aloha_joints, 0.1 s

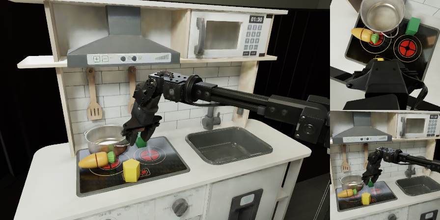R joints 29 0 1 -3 67 14, 314 170 104, 36 16 -92, 29 -96 -5, 29. Camera -107 292 351, 85 -38 -38, -40 -92 3
[0.511, -0.003, 0.012, -0.052, 1.161, 0.237, 0.57]

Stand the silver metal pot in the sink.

[0.531, 0.103, -0.084, -0.066, 1.108, 0.213, 0.54]
